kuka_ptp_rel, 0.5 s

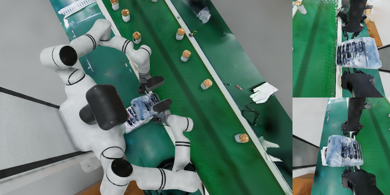R joints 47 87 -133 -90 -100 -74 144, 251 -93 146, -14 30 -94, 99 0 -15, 22. L joints -44 -98 123 89 111 83 -148, 254 62 143, -13 -30 -95, -99 -1 14, 22. Camera 141 -155 1223, 9 17 -98, 88 -47 0

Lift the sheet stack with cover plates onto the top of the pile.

R: PTP_REL {A1 -5.93, A2 -0.92, A3 -4.14, A4 -13.73, A5 -7.22, A6 1.67, A7 8.71}
R: GRIP(22.0)
L: PTP_REL {A1 7.67, A2 -0.68, A3 4.61, A4 14.39, A5 6.84, A6 0.99, A7 -9.66}
L: GRIP(22.0)
